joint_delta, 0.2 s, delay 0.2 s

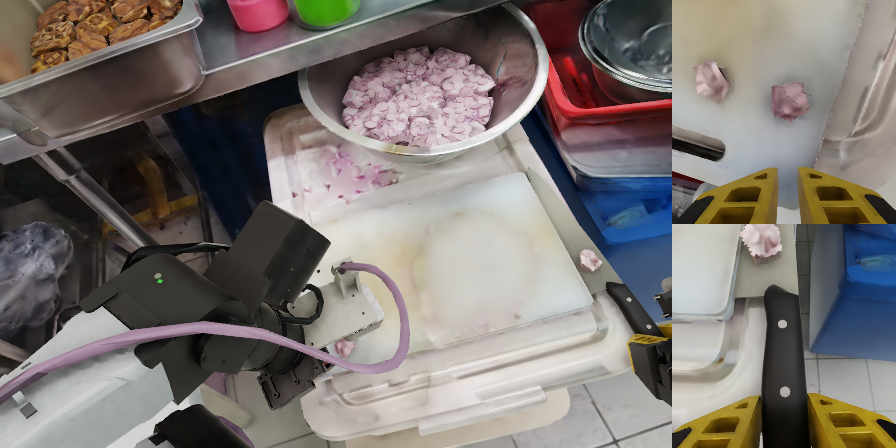R joints 5 90 24 15 -25 -27, 311 -135 14, 54 47 -70, 65 -76 0, 23. L joints -11 49 29 -56 1 27, 152 198 58, 23 -6 -97, -62 -78 -10, 10. Camera 51 26 561, 43 35 -83, 41 -90 -17

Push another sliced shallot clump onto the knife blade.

R500500500500500500477 L500568523493500488501
